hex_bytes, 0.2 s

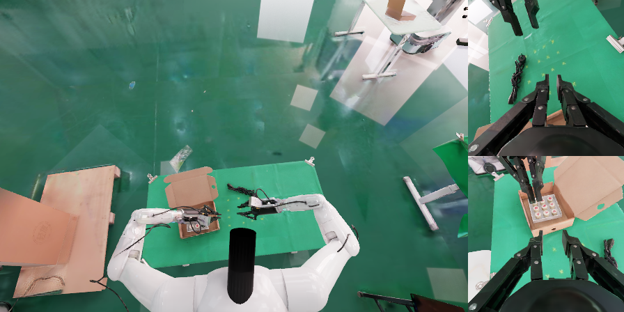R 8 1199 311, -82 57 6, 9 3 100, 31. L -107 1219 287, 74 65 16, -15 39 -91, 12. Camera 1442, -2 88 48, 100 2 0

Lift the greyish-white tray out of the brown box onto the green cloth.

76A81685E80577D7D1B3F74685D8297A37758C7E23
